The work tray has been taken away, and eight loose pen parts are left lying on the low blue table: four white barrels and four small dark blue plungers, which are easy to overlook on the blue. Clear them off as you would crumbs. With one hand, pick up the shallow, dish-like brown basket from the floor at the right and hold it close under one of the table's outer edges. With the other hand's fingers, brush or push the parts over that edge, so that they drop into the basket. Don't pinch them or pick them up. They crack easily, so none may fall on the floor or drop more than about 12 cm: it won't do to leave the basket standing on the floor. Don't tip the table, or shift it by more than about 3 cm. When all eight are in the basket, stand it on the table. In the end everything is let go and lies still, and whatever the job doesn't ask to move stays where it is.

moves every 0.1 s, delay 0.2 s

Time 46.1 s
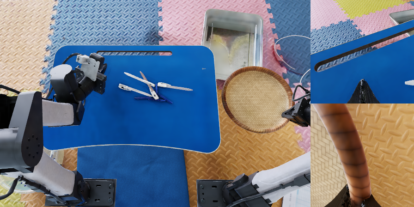C572 R615695303467593518581538455011 L454673341541543580589501454000

R502500502 L500499502
hold
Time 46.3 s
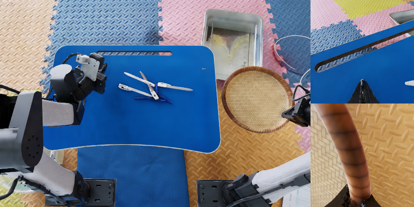C572 R615695303467593518581538455011 L454673341541543580589501454000

hold
hold
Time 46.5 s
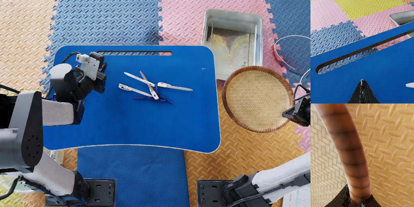C572 R615695303467593519581538455011 L454672342541543580589501454000

L500501499
L500501499
hold
R496501502500501499490 L495497494502491500500
R492502504 L490492490503482499500
R482502504501502498490 L487490468504469498500
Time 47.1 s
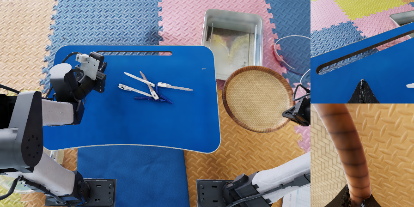C572 R615695303467593519581538455011 L454672342541543581589502454000

R472502505502502498490 L487484450505460497500
R466500506502502498490 L499479456511471497500
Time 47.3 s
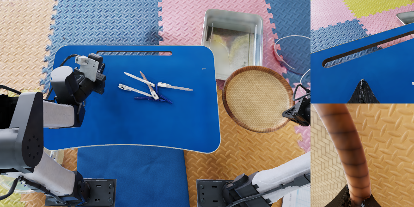C572 R614695303467593518581538454011 L452674339533544583593502462000

R467497510504502497490 L507478473516484496500
R469498510504502496490 L505491490513493496500
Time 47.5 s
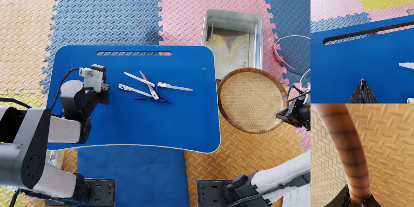C572 R608696302466592517580538454011 L454674330522546586597502474000

R468499509504503497490 L505504494509498497500
R473500505503501498490 L503522489499496498500
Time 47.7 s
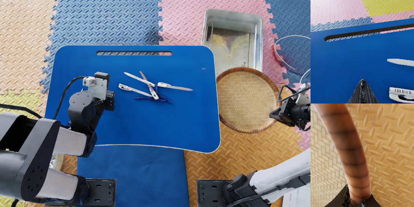C572 R602696302466592517581538455011 L456673326517541590598503480000

R477500502502500499490 L502535481491494500500
R488500502 L508529478490492501500
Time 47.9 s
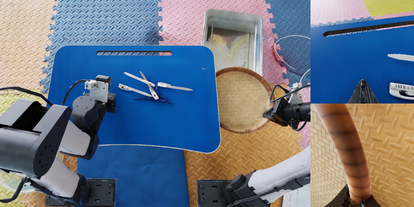C572 R596695302466593516581538456011 L457677325516541590598503481000

R495500503502501498490 L513528476488492502500
R499500505503501497490 L522529475487494504500
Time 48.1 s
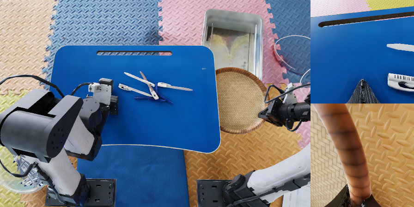C572 R592695302465592516581538456011 L458680324514542590599503483000

R500501505503501497490 L524530476487494505500
R500501504503501497490 L527530477487495506500
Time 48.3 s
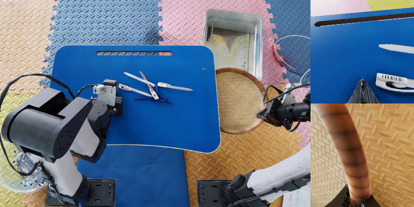C572 R592695302465592515581538456011 L462680323512541590599503485000

R500501504502501498490 L526530478487496507500
R500500503 L527530479487497507500
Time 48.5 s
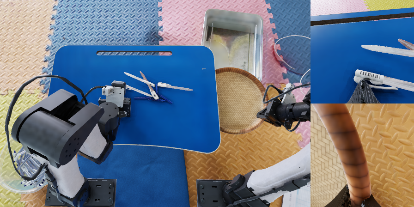C572 R592695302465592516582538456011 L469680323512541591599502486000

R501500503 L527530479487497508500
R501500502 L528529479487498508500
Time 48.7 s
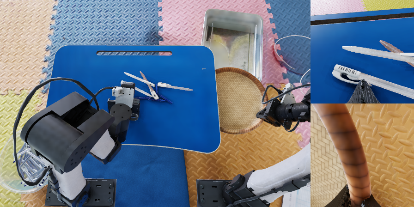C572 R591695302466593516582538456011 L476680322512540591599502486000

L527529480488499509500
L527529481488499509500
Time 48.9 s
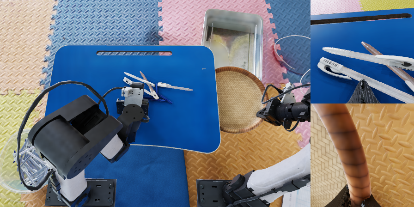C572 R592695303467593517582537456011 L483680322512541591599501486000

L527530482489499510500
L528530483489499510500
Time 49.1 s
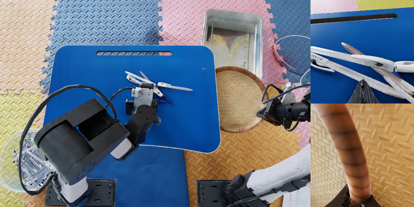C572 R592695303467593518582537456011 L490680322512541590599501486000

L526530484490499510500
L524530485490499510500
